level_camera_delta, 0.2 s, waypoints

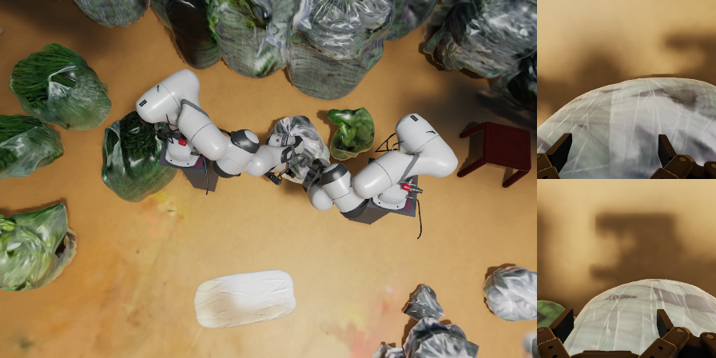R 330 1775 598, 2 88 48, -98 11 -16, 88. L 131 1730 651, 26 94 21, -72 5 69, 88. Camera 1901, 2 95 32, 100 -2 0

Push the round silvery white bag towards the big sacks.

R491487532505503505500 L507497535507497498499
